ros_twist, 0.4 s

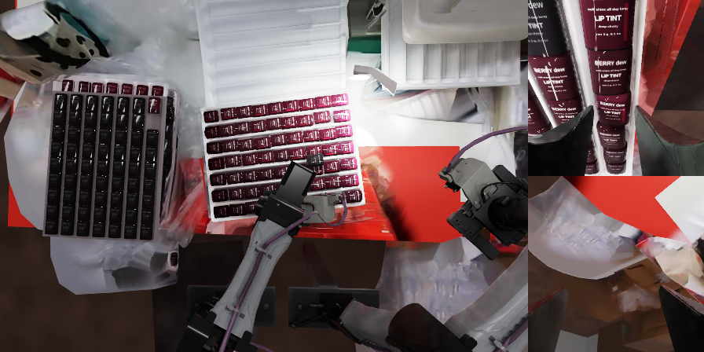R 228 -395 281, -2 1 -100, 73 -68 -2, 87. L 248 22 119, 1 -10 -100, -100 -9 0, 38. Camera 295 -2 939, 4 6 -100, 0 -100 -6

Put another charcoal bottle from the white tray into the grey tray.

right_twist: {linear: {x: 0.000, y: 0.000, z: 0.000}, angular: {x: 0.00, y: 0.00, z: 0.00}}
right_gripper: {position: 0.087}
left_twist: {linear: {x: 0.007, y: -0.002, z: 0.031}, angular: {x: -0.05, y: -0.11, z: 0.00}}
left_gripper: {position: 0.037}
